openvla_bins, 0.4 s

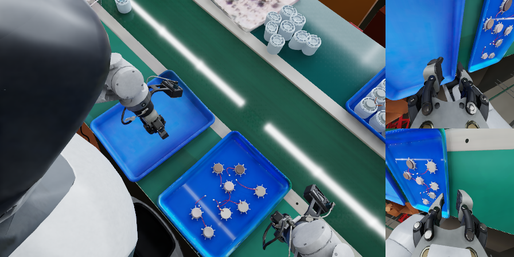R 230 256 848, -10 6 99, 65 76 2, 29. L -94 11 938, 32 55 77, 61 51 -61, 29. Camera 967, 0 -37 -93

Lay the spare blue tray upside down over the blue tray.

137 133 104 138 144 127 63 101 92 140 114 135 130 64
